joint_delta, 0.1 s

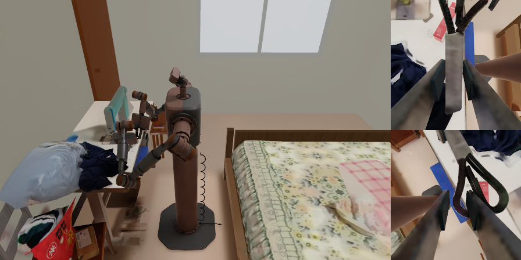R joints 146 -87 -120 -112 55 125 7, 340 -87 875, 19 36 -91, 88 -48 0, 24. L joints -134 -87 152 -114 -52 95 3, 381 15 866, 0 -49 -87, -100 -1 1, 23. Camera -89 1465 1930, 1 -84 -54, -100 -1 0

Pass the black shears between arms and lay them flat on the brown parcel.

R532481521505518537515499 L499500499497500500500477
